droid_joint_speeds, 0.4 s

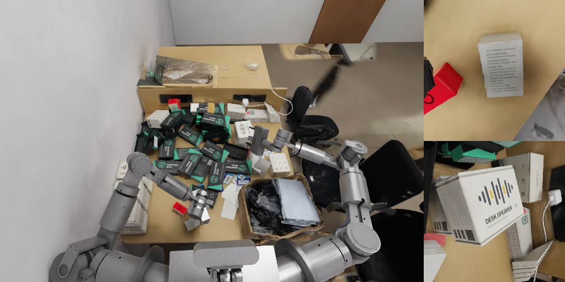R joints -9 51 2 -84 38 55 -9, 733 -250 269, 76 28 -59, 64 -22 73, 96. L joints -23 102 45 -103 -116 51 -37, 287 90 134, -1 10 -99, -95 -30 -2, 88. Camera -97 36 1415, 57 -3 -82, -6 -100 0

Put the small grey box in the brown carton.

[0.00, 0.00, 0.00, 0.00, 0.00, 0.00, 0.00, 0.00, 0.10, -0.08, -0.04, -0.02, 0.10, 0.08, -0.13, 0.09]
